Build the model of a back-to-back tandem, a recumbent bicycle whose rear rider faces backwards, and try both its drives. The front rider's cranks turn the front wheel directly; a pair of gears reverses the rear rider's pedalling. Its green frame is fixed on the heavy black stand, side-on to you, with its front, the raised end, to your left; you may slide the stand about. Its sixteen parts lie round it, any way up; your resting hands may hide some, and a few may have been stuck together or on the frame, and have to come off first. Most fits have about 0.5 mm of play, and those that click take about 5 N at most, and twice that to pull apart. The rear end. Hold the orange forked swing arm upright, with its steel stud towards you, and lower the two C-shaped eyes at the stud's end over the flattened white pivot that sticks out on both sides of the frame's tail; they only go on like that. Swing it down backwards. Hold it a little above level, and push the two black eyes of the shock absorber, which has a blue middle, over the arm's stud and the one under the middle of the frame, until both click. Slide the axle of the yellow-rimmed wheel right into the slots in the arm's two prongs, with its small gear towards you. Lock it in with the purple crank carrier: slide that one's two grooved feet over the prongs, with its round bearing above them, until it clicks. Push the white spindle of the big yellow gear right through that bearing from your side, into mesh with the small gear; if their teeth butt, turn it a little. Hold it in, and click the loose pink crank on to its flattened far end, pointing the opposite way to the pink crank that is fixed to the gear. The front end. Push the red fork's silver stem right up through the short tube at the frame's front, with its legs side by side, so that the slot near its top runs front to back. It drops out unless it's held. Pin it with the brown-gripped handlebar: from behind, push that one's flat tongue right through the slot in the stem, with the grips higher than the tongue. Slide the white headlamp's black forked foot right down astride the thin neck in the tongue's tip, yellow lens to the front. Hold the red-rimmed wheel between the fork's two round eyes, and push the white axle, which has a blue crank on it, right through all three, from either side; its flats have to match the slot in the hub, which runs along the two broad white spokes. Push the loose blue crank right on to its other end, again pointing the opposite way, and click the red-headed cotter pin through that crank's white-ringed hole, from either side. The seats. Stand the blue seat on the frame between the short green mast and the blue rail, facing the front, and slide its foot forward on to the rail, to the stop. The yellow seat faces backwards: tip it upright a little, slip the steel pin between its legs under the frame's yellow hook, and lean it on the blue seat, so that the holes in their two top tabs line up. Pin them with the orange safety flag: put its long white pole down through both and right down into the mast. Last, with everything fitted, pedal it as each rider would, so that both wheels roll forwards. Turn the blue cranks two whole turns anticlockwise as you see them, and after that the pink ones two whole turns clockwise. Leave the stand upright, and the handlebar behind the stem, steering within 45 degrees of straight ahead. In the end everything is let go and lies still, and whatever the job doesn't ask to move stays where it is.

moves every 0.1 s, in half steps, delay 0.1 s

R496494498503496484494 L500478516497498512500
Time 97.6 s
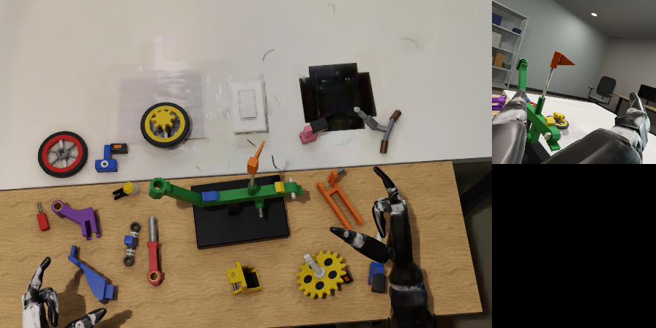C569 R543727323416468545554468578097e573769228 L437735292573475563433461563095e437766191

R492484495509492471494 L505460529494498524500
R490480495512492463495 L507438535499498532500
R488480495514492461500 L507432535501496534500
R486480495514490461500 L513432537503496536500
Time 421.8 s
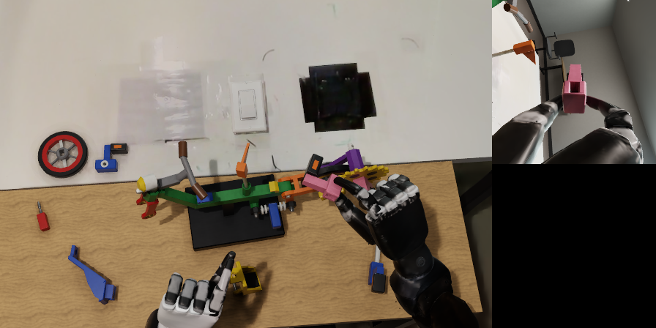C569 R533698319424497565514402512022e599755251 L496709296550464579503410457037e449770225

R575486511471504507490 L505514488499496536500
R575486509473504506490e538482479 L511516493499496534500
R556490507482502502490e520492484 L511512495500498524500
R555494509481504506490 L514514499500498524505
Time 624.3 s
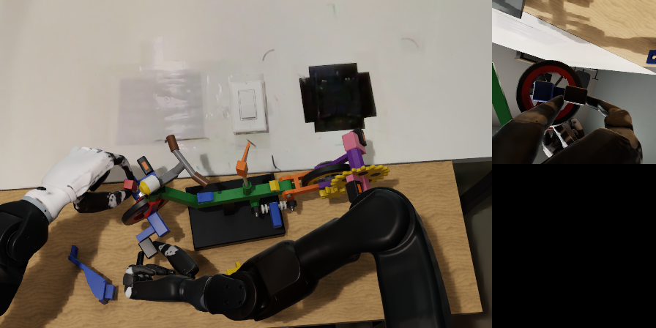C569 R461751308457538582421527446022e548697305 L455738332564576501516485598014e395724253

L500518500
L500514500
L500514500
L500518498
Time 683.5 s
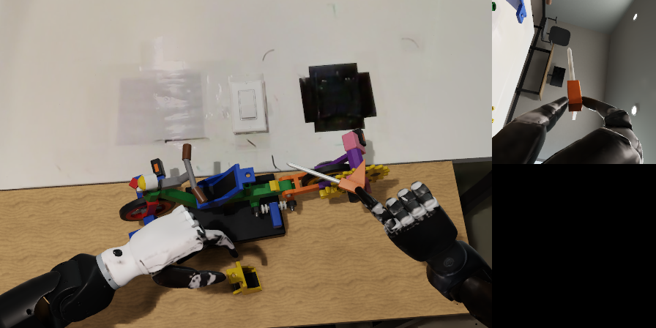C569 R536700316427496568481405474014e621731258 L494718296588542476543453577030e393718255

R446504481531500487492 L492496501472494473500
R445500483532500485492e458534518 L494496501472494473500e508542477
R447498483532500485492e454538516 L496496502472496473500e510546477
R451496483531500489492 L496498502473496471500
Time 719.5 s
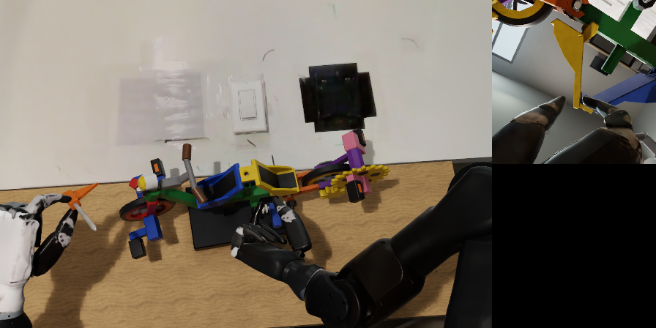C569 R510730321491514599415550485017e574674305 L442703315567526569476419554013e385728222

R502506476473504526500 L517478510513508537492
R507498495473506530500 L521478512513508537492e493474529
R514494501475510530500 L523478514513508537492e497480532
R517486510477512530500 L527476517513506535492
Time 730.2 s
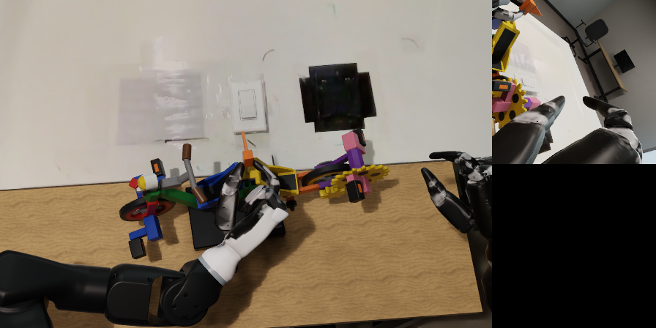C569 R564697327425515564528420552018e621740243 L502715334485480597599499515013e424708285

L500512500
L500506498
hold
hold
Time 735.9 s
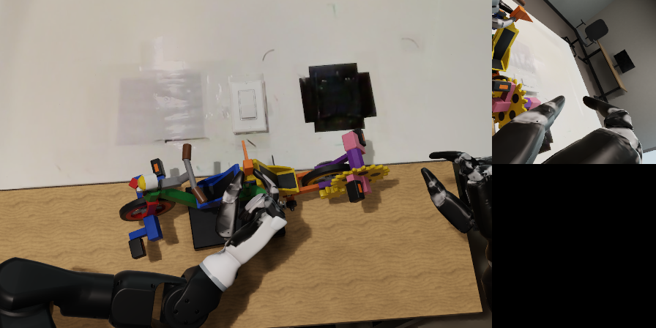C569 R564697327425515564528420552019e621740243 L502722333485479597599499515013e424713284

L500506502
L498506502
L498506502
L500504500
hold
L500504500
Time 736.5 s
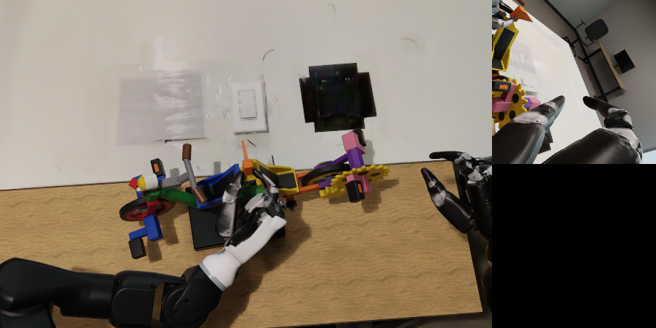C569 R564697327425515564528420552019e621740243 L502722333485479597599498515013e424713284

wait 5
L500500500
L500498500
L500498500500500502529
L500498500500500500529
L500498500500500500516
L502478502504500496505
L502476502507500495500
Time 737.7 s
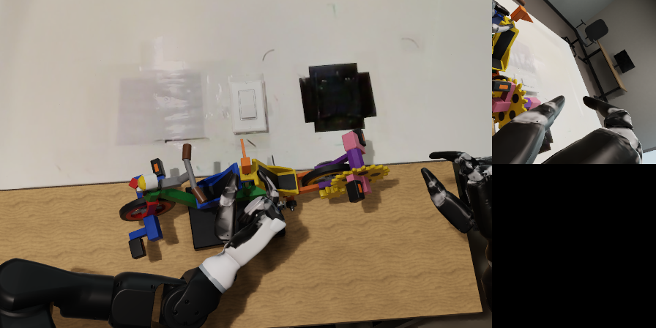C569 R564697327425515564528420552019e621740243 L502725333486482597599501515029e424714284

L502480502504500496500
L502486500
L500490500
L500494500
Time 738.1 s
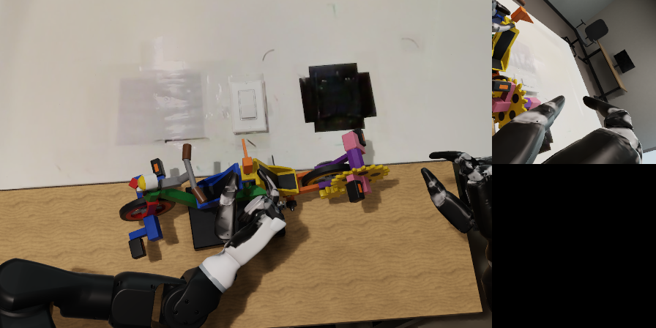C569 R564697327425515564528420552019e621740243 L502724333485481597599501515030e424714284

L500496500
hold
L504502482
L507506465
L508510455
L510512457
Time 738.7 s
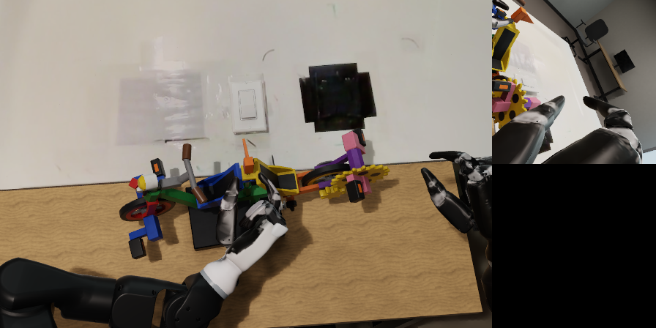C569 R564697327425515564528420552019e621740243 L503722329485479597599500515030e425715284

L507514465
L506510476
L504508480
L504506482
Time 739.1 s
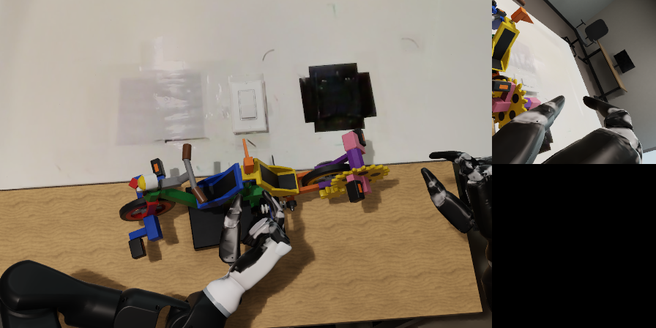C569 R564697327425515564528420552019e621740243 L504724324485480597599500515030e426717283

L504504480e503520492
L504504480e503520492
L504506482
L503504484
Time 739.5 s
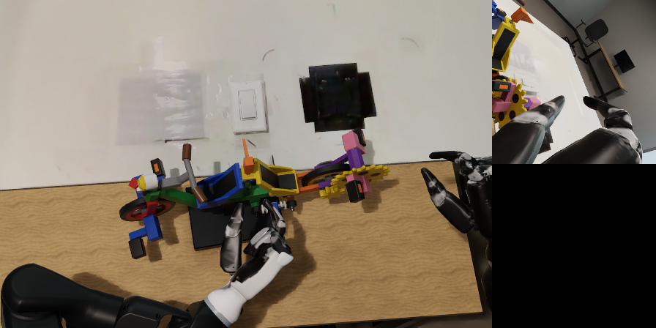C569 R564697327425515564528420552019e621740243 L504724320486480597599501515030e426719282

L503504488
L501502492
L500502496
hold
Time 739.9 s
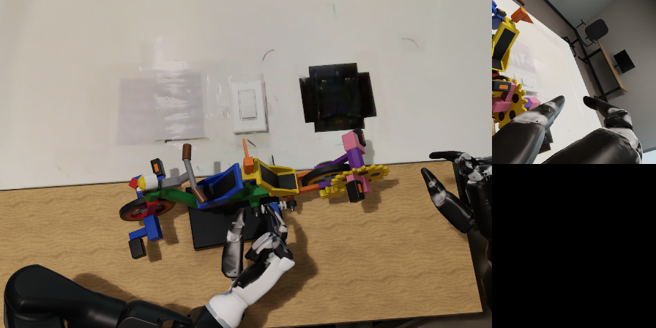C569 R564697327425515564528420552019e621740243 L505724319486480597599500515030e427720282

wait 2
L504518502501508512496
L505534507502516526500
L503540514501518534491
L498530524503516534492
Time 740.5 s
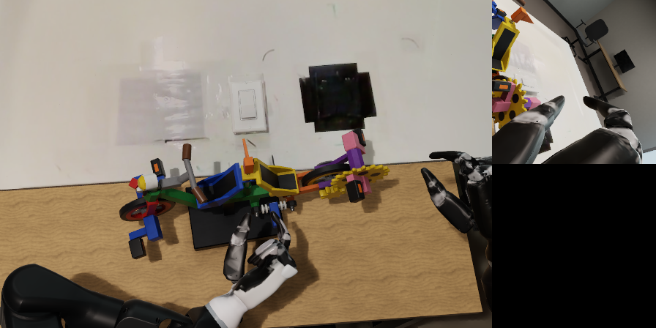C569 R564697327425515564528420552019e621740243 L507730318498480598599514505028e425716283

L502516526503518532486e494420524
L503506528503518532489e502408526
L504496524505518537487
L502496520503516536491
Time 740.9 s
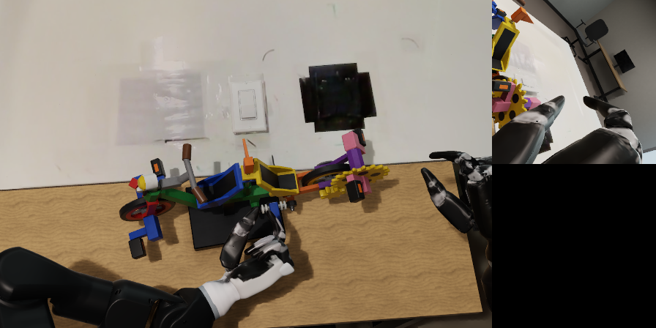C569 R564697327425515564528420552019e621740243 L509734322513481597594533494006e424705286

L498504518501514536500
L494514520501512536500
L492520523501510536500
L493522528501508532500e529440513
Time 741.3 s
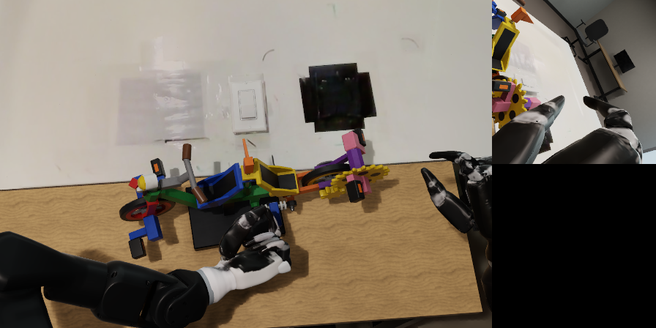C569 R564697327425515564528420552019e621740243 L509738324529488595580557483000e426692289

L496514524502504522500e531448511
L502506520502504516500
L508504517501504514500
L504506518501502512500
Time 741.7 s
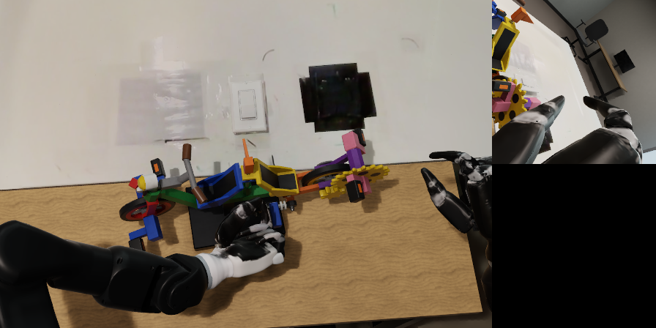C569 R564697327425515564528420552019e621740243 L508741329532491594571568482000e430685290

L504504516501502510500
L503506514501502510500e526476506
L503506514501502510500e529474507
L505504514501502510500
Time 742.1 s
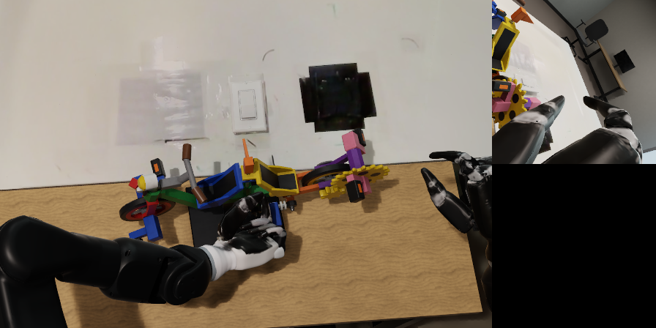C569 R564697327425515564528420552019e621740243 L508742331534493594566573481000e434682291

L503500510
L502500504
hold
hold
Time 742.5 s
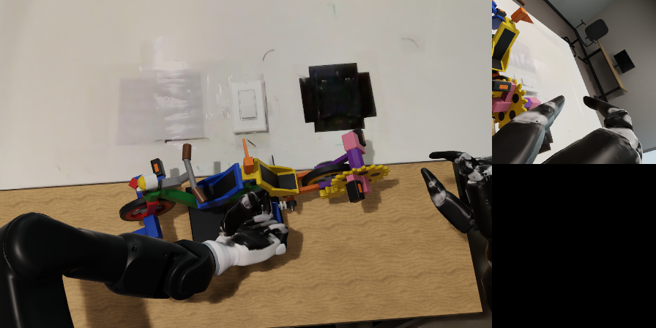C569 R564697327425515564528420552019e621740243 L509742333535493594564574482000e436680292

hold
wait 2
L504500500
L508500503
L510500503
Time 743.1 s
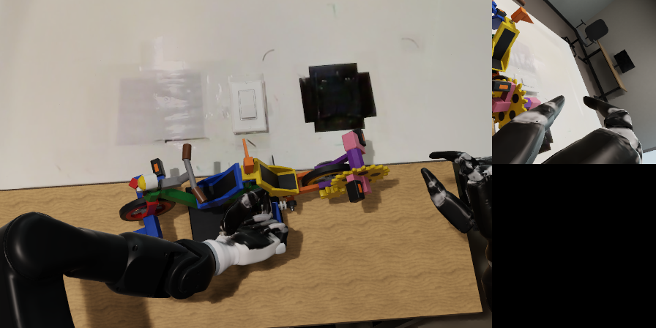C569 R564697327425515564528420552019e621740243 L509743333534494594564575482000e437680292

L510498503
L510498503
L510498503e520490504
L512498503e522490504
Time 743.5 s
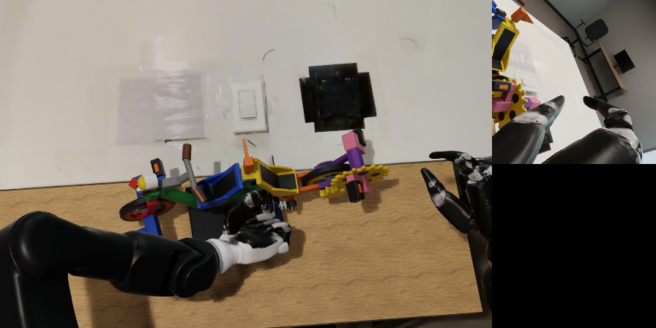C569 R564697327425515564528420552019e621740243 L511743333534495594564574481000e438680292

L514496503
L508496503
L504498502
hold
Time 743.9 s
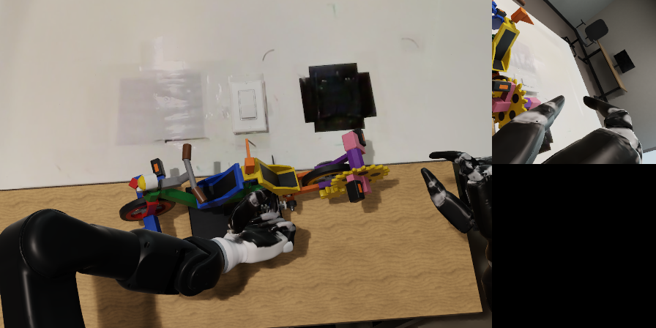C569 R564697327425515564528420552019e621740243 L512743334535495594563575481000e441679293

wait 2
L502496500
L506498501
L508498499502502498500
L500498498
L494498495
L494496495
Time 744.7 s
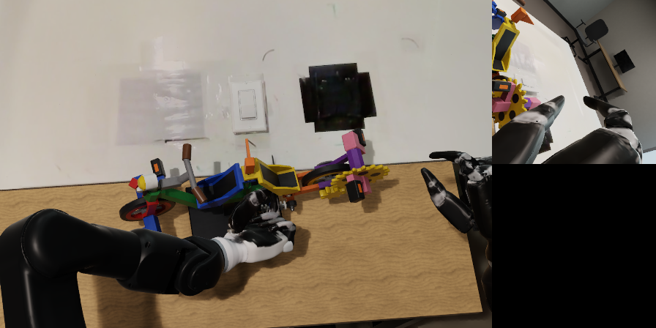C569 R564697327425515564528420552019e621740243 L512743334535494593563575481000e441679293

L490496495
L489498493
L488498497e498490498
L492498499e502492500
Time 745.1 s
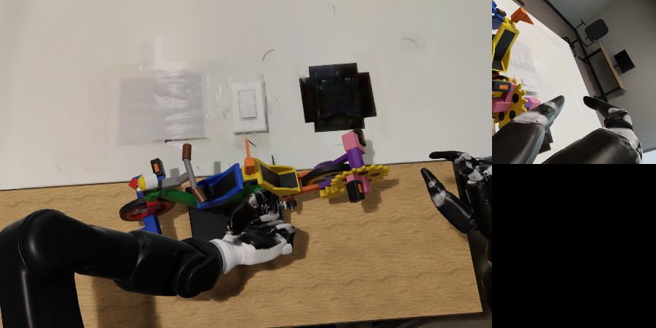C569 R564697327425515564528420552019e621740243 L512743333536493593564574481000e440679293

L496500500
hold
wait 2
L502500476
L506500456
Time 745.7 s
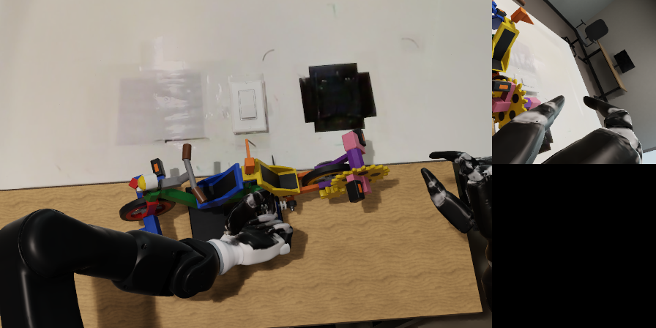C569 R564697327425515564528420552019e621740243 L511742332536493593564574481000e440678293

L504500458497490488500
L500498474494480477500
L500502480492478473500e500538504
L498504482493478471500e502540502
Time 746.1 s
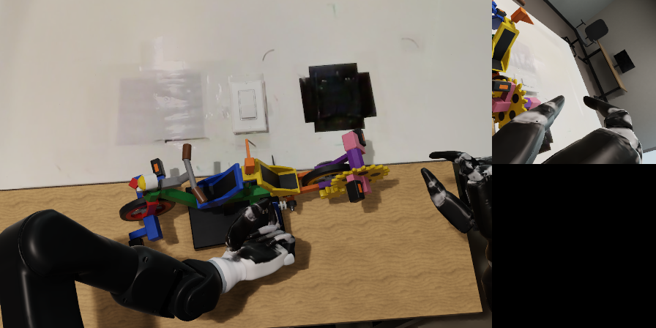C569 R564697327425515564528420552019e621740243 L510740327525490596573567488000e440681293

L499504486491478471500
L499508490491478471500
L501506494491480469500
L501510494489480469500
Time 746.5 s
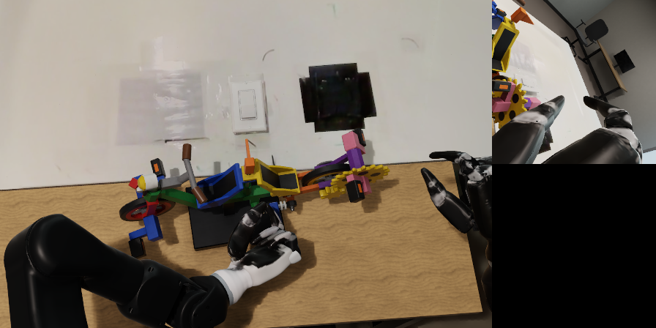C569 R564697327425515564528420552019e621740243 L509740326506491599588548500000e439690293

L500510496489482469500
L502510496489484469500
L504508496487484467500e481568484
L506506499487486465500e480572482
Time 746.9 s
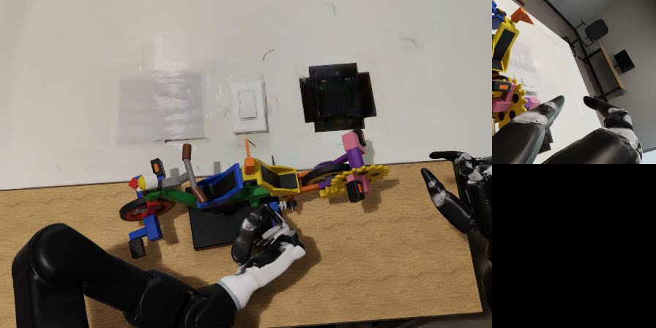C569 R564697327425515564528420552019e621740243 L510740325493499600596528507000e438700292

L504504496487486465500
L504502496487486465500
L510494497489488465500
L514492495489490463500e490572473
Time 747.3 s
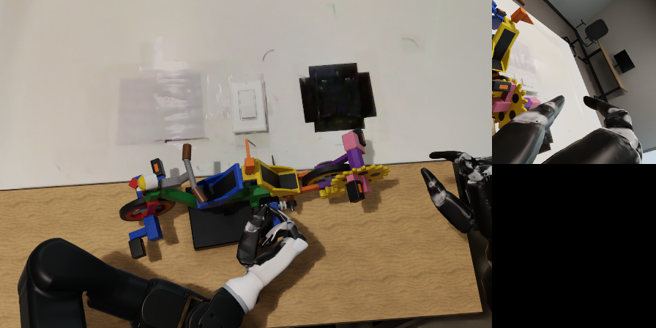C569 R564697327425515564528420552019e621740243 L510740325486508599599508514000e436710289

L514488497489490463500e491580467
L510492497487488463500
L512486499489488465500
L516480501491488463500e515568469
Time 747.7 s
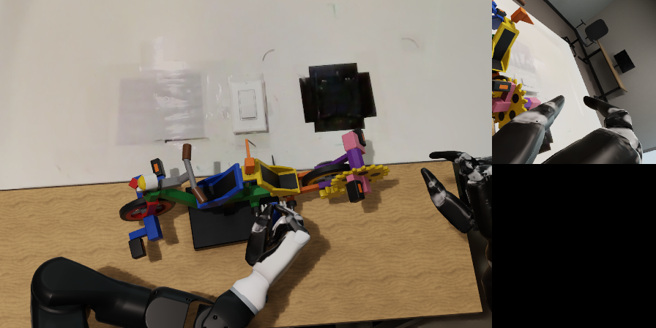C569 R564697327425515564528420552019e621740243 L513736325482520596596481522000e436723284

L514476505491488463500e520576462
L510484503487486463500
L505484507489486465500
L507480509491486465500e537558465
